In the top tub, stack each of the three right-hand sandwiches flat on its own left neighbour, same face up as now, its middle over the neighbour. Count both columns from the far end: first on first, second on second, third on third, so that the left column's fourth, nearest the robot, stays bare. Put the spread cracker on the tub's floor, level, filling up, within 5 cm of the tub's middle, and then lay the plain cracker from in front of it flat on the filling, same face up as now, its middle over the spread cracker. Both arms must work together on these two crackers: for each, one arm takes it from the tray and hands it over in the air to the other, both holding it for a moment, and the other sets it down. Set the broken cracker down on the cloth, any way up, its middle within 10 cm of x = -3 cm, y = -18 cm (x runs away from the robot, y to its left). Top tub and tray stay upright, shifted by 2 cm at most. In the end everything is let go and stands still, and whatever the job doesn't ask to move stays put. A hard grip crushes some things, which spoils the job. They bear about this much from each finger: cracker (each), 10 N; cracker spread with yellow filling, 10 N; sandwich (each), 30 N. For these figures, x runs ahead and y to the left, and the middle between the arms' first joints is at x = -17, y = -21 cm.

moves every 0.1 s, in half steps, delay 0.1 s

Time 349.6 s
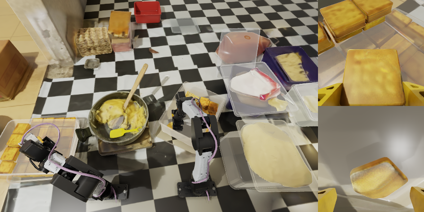C556 R528735373477597500503501400079 L350708327430552549557499582058

R494534487 L500510500
R494536487496502498500 L501516499
R494538487494502497500 L504520499
R494536484493502498500 L506526497
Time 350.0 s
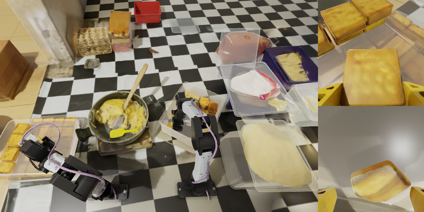C556 R528736373477597501503502400079 L350708327430551549557499582058

R492530485493502498500 L507530496
R495530486493502498500 L510534496
R495530483490502498500 L512536495
R495530483490502498500 L512536495
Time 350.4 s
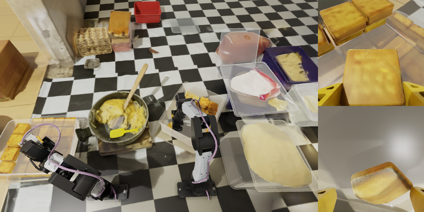C556 R528737373477597502503503400079 L349709327429550549557500582058

R495528483490502498500 L510536496
R495526483493500498500 L510536496
R498518489 L510536496
R499508496 L512530495
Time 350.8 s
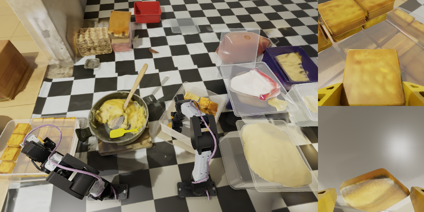C556 R528740371478597499503499400079 L349712327429551549557500582058

L512524495
L512520495
L512520495
L513522494
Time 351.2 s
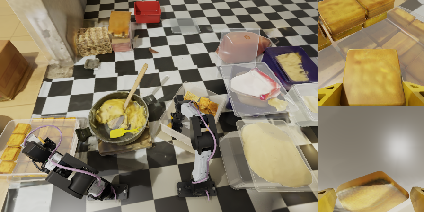C556 R527740371478597499502500400079 L349712327429550549557500582058

L513522494
L512520495
L510518496
L510516496497500494500
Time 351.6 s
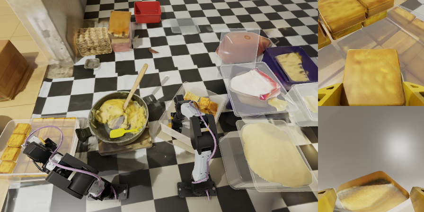C556 R527740371478597499502500400079 L349713327429549550557500582058

L507516496497500494500
L500500500500500500500
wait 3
R500500500500500500495 L500500500500500500519
R500500500500500500495 L500500500500500500519
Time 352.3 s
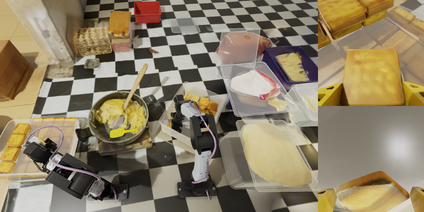C556 R527740371478597499502500400078 L349714327429550549557500582065

R500500500500500500495 L499498501500500500511
R500500500500500500495 L494490503
R500500500500500500495 L494488503
R500500500500500500495 L494488503
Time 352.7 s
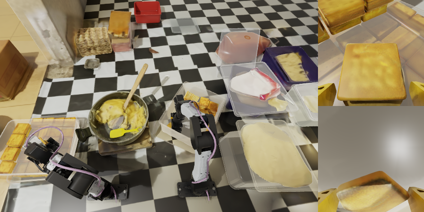C556 R527740371478597499502500400071 L350715327430551549557499582076

R500500500500500500495 L494488503
R500500500500500500495 L494488503
R500500500500500500495 L494490503
R500500500500500500495 L494490503
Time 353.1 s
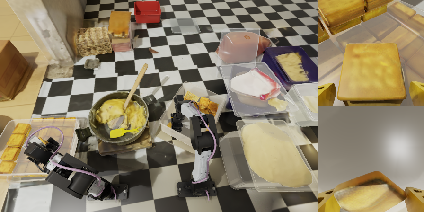C556 R527740371478597499502500400065 L350715327429551549557499582076

R500500500500500500495 L494490503
R500500500500500500495 L494490503
R500500500500500500509 L496494501
hold
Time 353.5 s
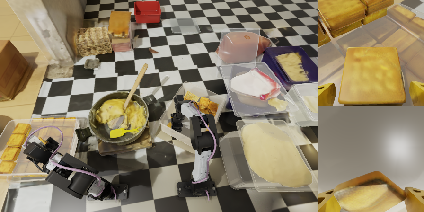C556 R527740371478597499502500400065 L349713327429550549557500582076

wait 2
R503494500 L501492499
R503490500 L504486499
R508468500500500497500 L507464496
R513446502500500494500 L512444495499502499500
R515402502501498489500 L515414492493508493500
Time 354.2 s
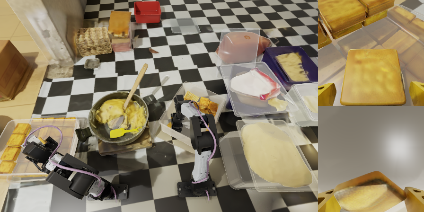C556 R528739370479598497502498400065 L349710327429550549557500582076

R517362509505496482500 L516400491487512482500
R518336505505494476500 L525404491480518472500
R520324493503492473500 L539424492475524463500
R514340468500488473500 L550462490475524460500
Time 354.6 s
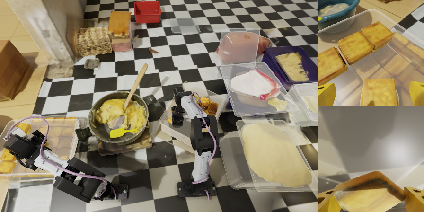C556 R529720375487599501505502400065 L346686326431552550559502580076

R510360445496486474500 L553490490475522460500
R488400406494474481500 L548526494479518462500
R466424382495464488500 L541540495483514469500
R444448360497454497500 L534540496490510477500
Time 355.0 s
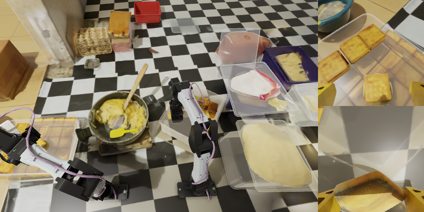C556 R525705367497600499516499401065 L349681325440563549565502576076

R431464355499448501500 L526528498494508484500
R424476356498446504500 L518516502496508490500
R421482361500446508500 L514512504499506493500
R418482364499448511500 L512508505497506494500
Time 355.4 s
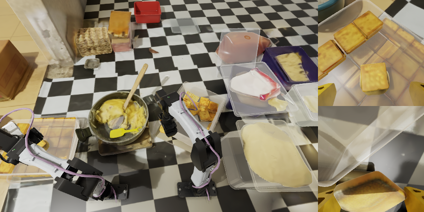C556 R512702343499600495544496411065 L351683324444567548566500575076

R415482364498448513500 L510508505499504496500
R415488372499452514500 L507506502
R419496377496456514500 L506502503
R434520400495468515500 L503502503
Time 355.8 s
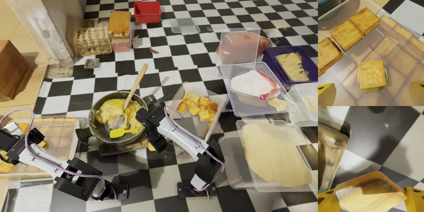C556 R498703320499600492571496429065 L352684325446569549567499574076

R443536419493476517500
R460566450492488518500
R467586473492494521500
R472604490493500522500
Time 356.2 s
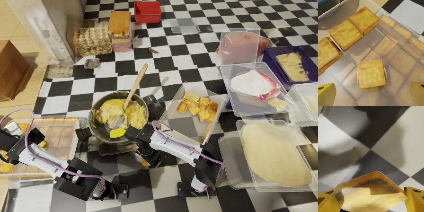C556 R494715308500599486579492439065 L352684325446569549567499574076

R470610500494500527500
R466602507497500527500
R464594514496500525500
R462568515499500523500
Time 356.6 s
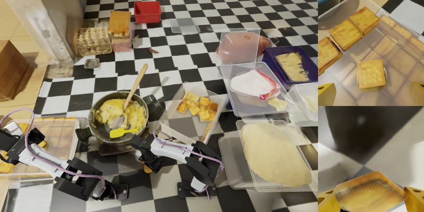C556 R495734306496598482579492439065 L352684325446569549567499574076

R465546515500500521500
R470522514502500517500
R477512510501500516500
R483504508499500511500
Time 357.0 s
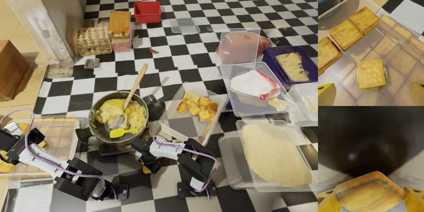C556 R492741307491598482579496439065 L352684325446569549567499574076

R490502504500500508500
R493498504498498507500
R494498503
R494498503
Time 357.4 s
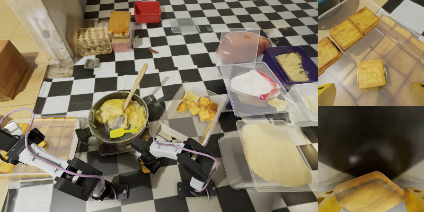C556 R491741308489598483579498439065 L352684325446569549567499574076

R496498501
hold
hold
hold
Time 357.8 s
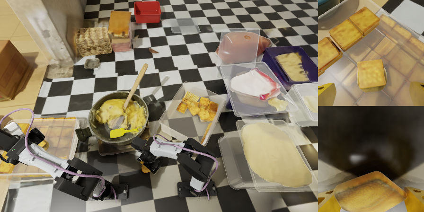C556 R490741308488598482579499439065 L352684325446569549567499574076

hold
hold
hold
R500500500500502500514
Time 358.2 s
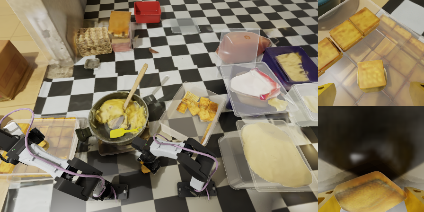C556 R490741308487597482580499439065 L352684325446568549567500574076

R500500500500502500514
R500500500500502500508
hold
hold
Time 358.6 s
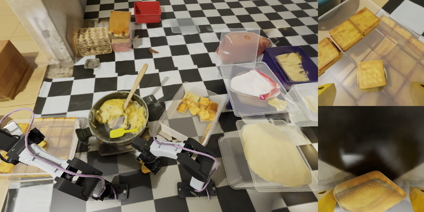C556 R490741308487597481579499439078 L352684325446568549567499574076

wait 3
R499490501
R500482500
R500442500
R499400501
R496372504
R499366501
R512392492
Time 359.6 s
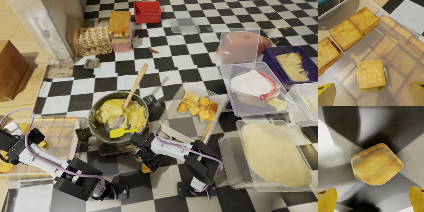C556 R488726310484597484579503439078 L352684325446569549567499574076

R519416488495500491500
R519442488495500491500
R516456491497500494500
R512470492
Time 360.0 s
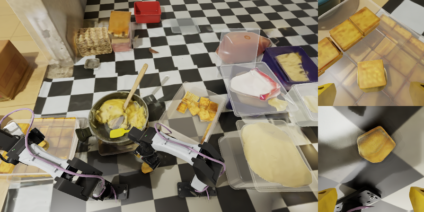C556 R489717309487597482579499439078 L352684325446569549567500574076

R507476496
R501478499
R499478501
R497478503
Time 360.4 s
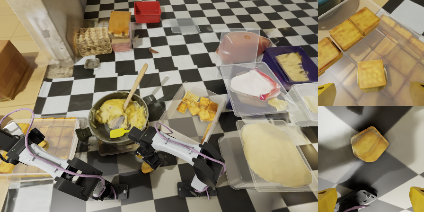C556 R490716308489597481579497439078 L352684325446569549567500574076

R497478503
R497482503
R500490500
hold
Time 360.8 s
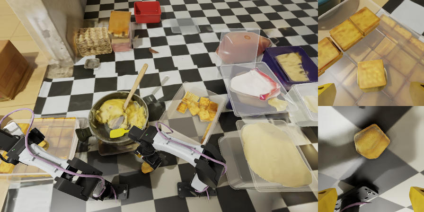C556 R490714308487597482579499439078 L352684325446569549567500574076

hold
hold
hold
R497488503503490497495
R498476504504480496495
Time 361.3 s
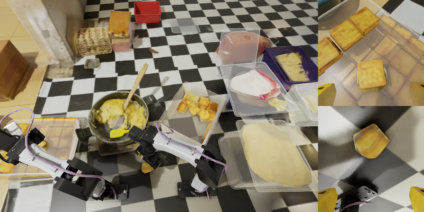C556 R490713308487597482579499439076 L352684325446569549567500574076

R499452511512460492495
R508440517519442485500
R512436519524428481500
R517436519525420477500
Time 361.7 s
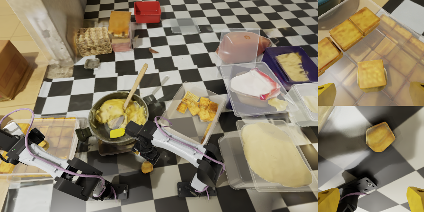C556 R487701312488599488589506456072 L352684325446569549567500574076

R519446524528418480500
R517456531531416483500
R511472539532414485500
R499482547530414486500
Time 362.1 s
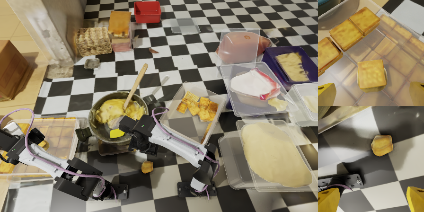C556 R487691315492600499599508487072 L352684325446569549567500574076

R486494556528412486500
R478502563525412486500
R474504567523410490500
R474504569523412496500
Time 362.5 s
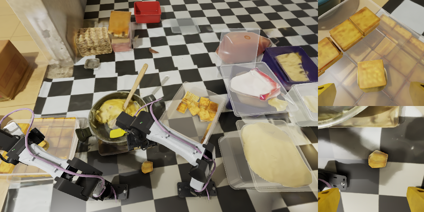C556 R485687322493599509594504533072 L352684325446569549567500574076

R471502572524412503500
R462500572525410507500
R455500573525410513500
R448498571522408515500
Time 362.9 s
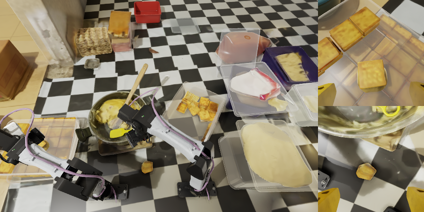C556 R484685331486598514575501566072 L352684325446569549567500574076

R445498571517408519500
R443498568516406521500
R442500561512410522500
R443500554510412523500
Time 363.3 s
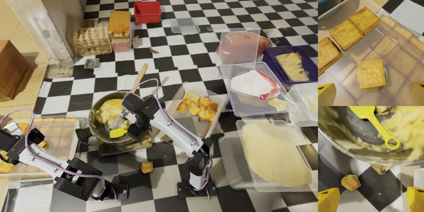C556 R480684340475596513548501588072 L352684325446569549567500574076

R448500544506422522500
R454502536505432520500
R462506521503448516500
R471510510501460510500
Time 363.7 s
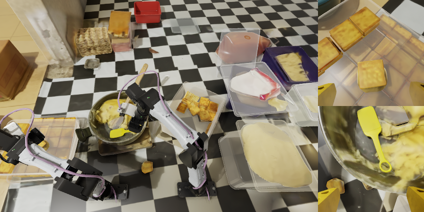C556 R475682348463593506518500598072 L352684325446569549567500574076

R477512502498472507500
R480512505497482506500
R483516505496488504500
R486516505497492503500
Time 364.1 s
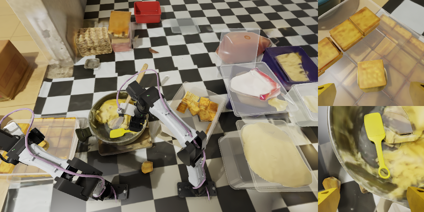C556 R474681348460592503506500600072 L352684325446569549567500574076

R484516506497494503500
R484516506497494503500
R487514506497496503500
R490508507
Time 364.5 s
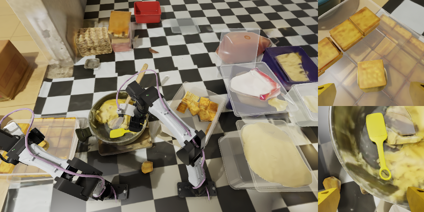C556 R473683348461592500504502600072 L352684325446569549567500574076

R494500505
R496498504
hold
hold
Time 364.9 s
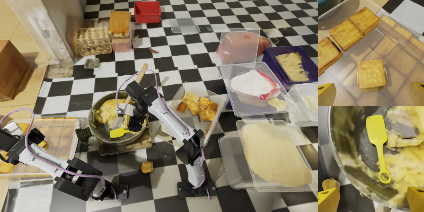C556 R472683349459591500503501600072 L352684325446569549567500574076

hold
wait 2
R499512501500498497495
R494524503500496494495
R485550508499492490495
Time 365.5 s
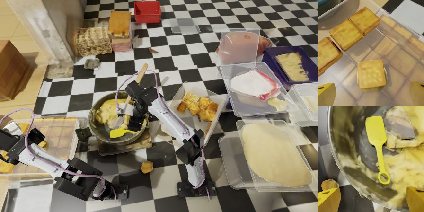C556 R472683349459591500503501600069 L352684325446569549567500574076

R478578512499488484495
R474598516498486480495
R474604518501486477495
R474594516504484480495
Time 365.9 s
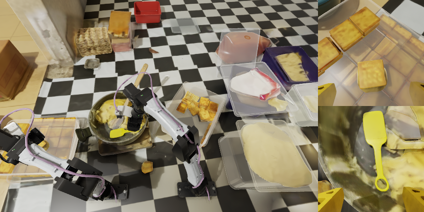C556 R468696352465593496498503600061 L352684325446569549567500574076

R475586514507484481495
R481572512507486483495
R485562511507488483495
R491544508505492488495
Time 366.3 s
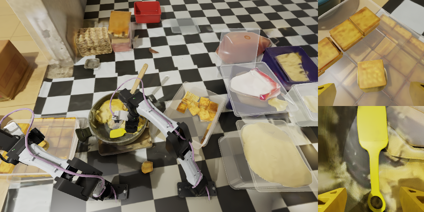C556 R464708354472596494492503600055 L352684325446569549567500574076

R494528505505494490495
R497512503506496495495
R496504501506496495495
R497502500506496495495
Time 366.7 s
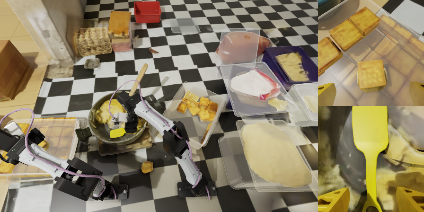C556 R464711355474596494490503599048 L352684325446569549567500574076

R500502497504496496495
R500504497503498494500
R502504496503498494500
R502504496503498494500
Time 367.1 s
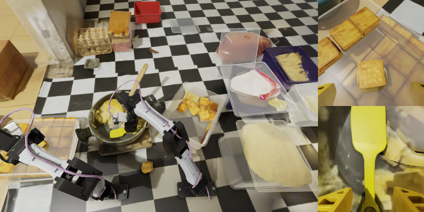C556 R463711355474596496489502599044 L352684325446569549567500574076

R502504496
R503504497
R504504499
R503502500
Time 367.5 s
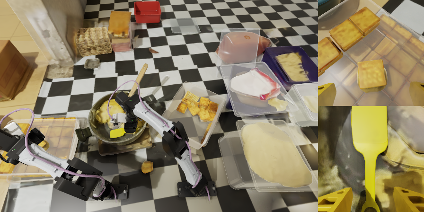C556 R463711355475597497489500599044 L352684325446569549567500574076

hold
hold
R499508499497500500495
R497512500499500501495
R496518498499500501495
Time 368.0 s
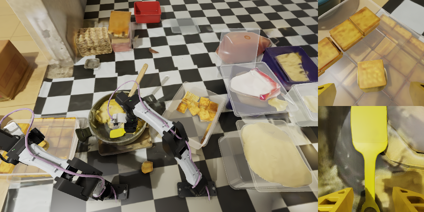C556 R463711355476597497489500599041 L352684325446569549567500574076

R496522496
R496518496
R492514497
R490512498
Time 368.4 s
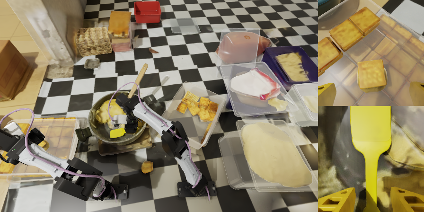C556 R464715354477597496489502599038 L352684325446569549567500574076

R490516495
R492518494
R493514495
R492512497
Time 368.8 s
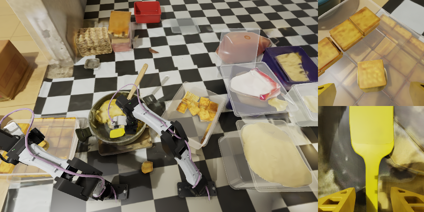C556 R463718354477597496488502599038 L352684325446569549567500574076

R490514498500504503500
R492516497
R490516495
R493516495
